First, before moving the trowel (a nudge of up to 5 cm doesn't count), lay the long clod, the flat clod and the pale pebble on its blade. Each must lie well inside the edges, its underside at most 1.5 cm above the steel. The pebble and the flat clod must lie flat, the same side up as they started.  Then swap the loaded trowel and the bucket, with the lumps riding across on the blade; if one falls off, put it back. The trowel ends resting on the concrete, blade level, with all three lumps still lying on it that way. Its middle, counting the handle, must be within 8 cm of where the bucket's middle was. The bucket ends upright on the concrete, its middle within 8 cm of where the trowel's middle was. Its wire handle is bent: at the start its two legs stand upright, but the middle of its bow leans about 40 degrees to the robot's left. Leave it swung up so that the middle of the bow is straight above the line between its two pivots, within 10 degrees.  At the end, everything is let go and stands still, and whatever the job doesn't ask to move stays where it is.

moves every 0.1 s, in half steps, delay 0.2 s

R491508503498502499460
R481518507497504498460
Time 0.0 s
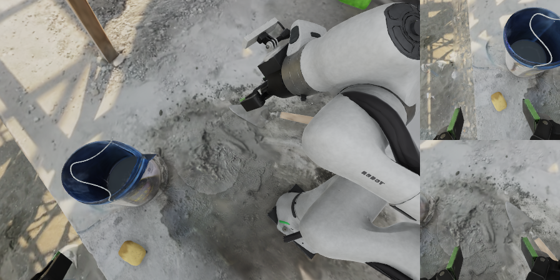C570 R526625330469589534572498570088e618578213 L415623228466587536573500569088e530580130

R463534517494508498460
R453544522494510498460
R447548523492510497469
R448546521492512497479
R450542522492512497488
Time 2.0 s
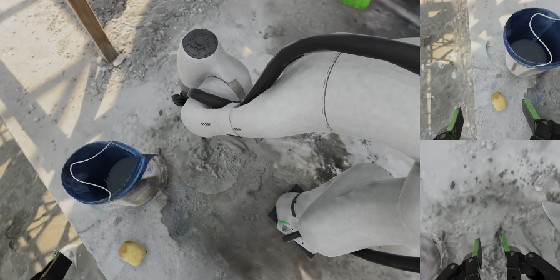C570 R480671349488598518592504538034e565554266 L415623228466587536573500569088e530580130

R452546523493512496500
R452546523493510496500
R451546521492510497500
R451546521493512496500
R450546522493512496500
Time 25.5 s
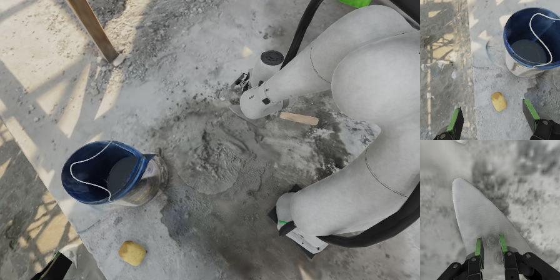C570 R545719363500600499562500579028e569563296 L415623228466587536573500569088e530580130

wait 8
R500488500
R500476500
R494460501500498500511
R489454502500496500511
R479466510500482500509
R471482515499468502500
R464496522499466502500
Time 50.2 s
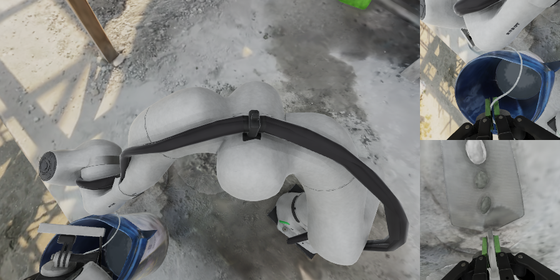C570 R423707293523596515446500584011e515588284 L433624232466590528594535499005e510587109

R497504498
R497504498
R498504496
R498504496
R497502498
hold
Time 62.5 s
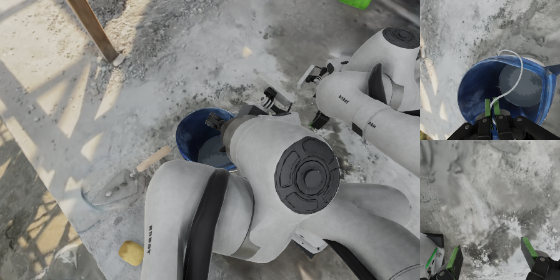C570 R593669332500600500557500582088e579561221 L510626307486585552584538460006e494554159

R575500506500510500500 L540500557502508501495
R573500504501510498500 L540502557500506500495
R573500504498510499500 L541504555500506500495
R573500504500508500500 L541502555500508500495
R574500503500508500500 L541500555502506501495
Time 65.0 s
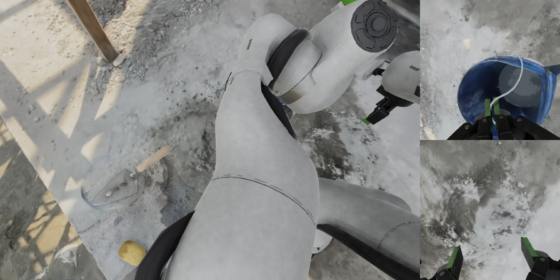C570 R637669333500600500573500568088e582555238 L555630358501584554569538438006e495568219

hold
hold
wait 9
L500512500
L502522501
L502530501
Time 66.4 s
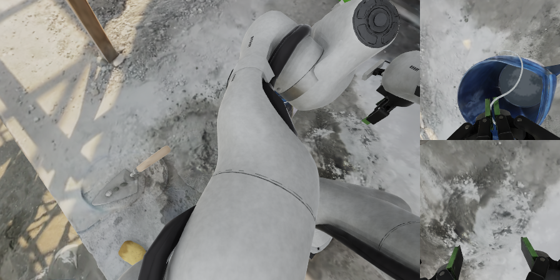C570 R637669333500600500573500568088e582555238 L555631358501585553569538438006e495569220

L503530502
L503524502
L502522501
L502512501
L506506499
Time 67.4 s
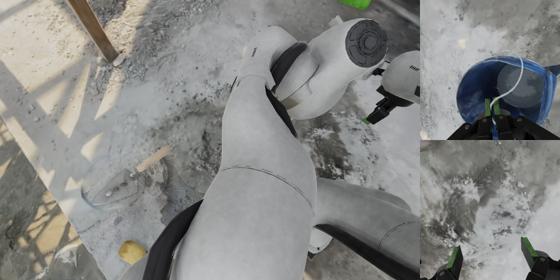C570 R637669333500600500573500568088e582555238 L557639357501585553569538438006e496569221

L502506497
L497504501
L497504501
L498504499
L498504499
L498504499
L498504499
L498504499
L498504499
L498504499
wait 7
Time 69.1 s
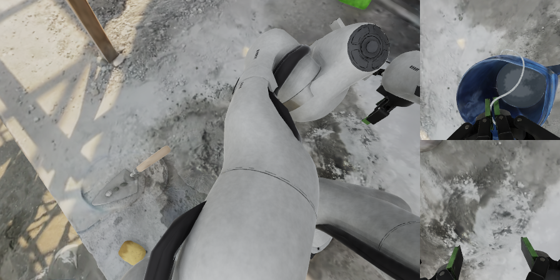C570 R637669333500600500573500568088e582555238 L558639356501584553569538438006e496569220

L502502501500500500518
L502502501500500500518
L503502499500500500517
L504502500501500498508
hold
hold
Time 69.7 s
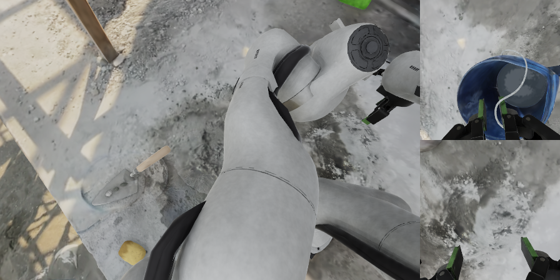C570 R637669333500600500573500568088e582555238 L558639356501584554569538438024e496569220

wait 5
L500490493
L499480487
L500466478
L498462473
L501458469497502501540
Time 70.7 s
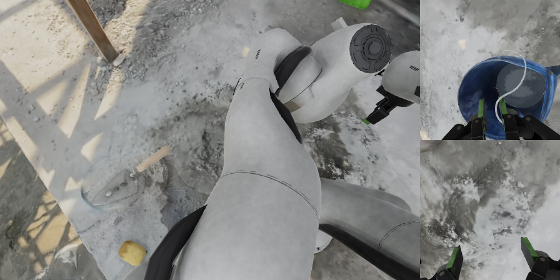C570 R637669333500600500573500568088e582555238 L558636354501584554569539439023e496568218

L497458467497500501540
L498454463497500501540
L497450460500500500540
L497460467498502499540
L498474477497502501537
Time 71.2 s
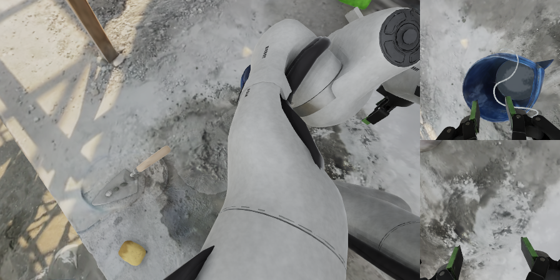C570 R637669333500600500573500568088e582555238 L558624347501584554569539439051e496563211

L499492490497500501529
L502498494500500500520
L500500496500500500512
hold
hold
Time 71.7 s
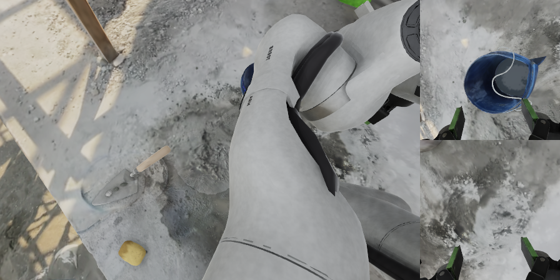C570 R637669333500600500573500568088e582555238 L558620344502584554569538438088e495561207

hold
hold
hold
hold
hold
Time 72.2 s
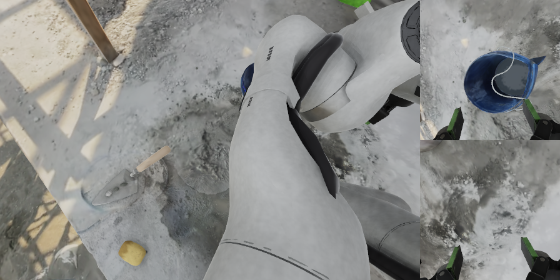C570 R637669333500600500573500568088e582555238 L558620344501584554569538438088e495561207

hold
hold
hold
hold
hold
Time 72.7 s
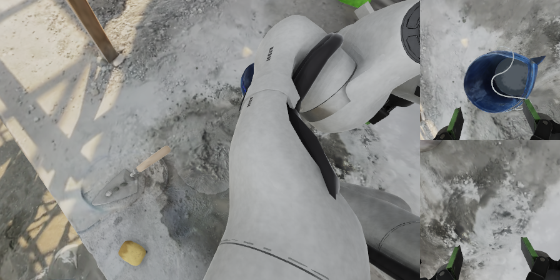C570 R637669333500600500573500568088e582555238 L558620344501584554569538438088e495561207

hold
hold
hold
hold
hold
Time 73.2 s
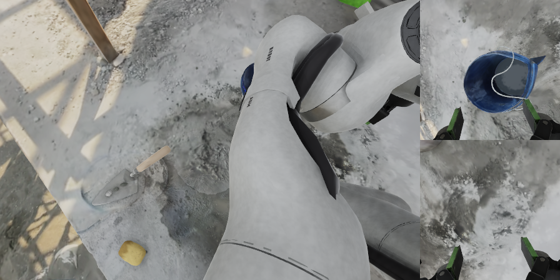C570 R637669333500600500573500568088e582555238 L558620344501584554569538438088e495561207

done
